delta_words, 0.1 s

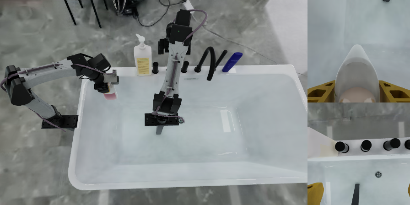R 104 614 511, 1 88 47, 100 -1 0, 94. L -256 800 400, 24 97 1, 13 -2 -99, 39. Camera 1383, 1 94 35, 100 -1 0

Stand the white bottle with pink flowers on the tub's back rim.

R right 0 L left 12 up 65 away 45 tipaway 2 cw 5 tipright 5 close 39
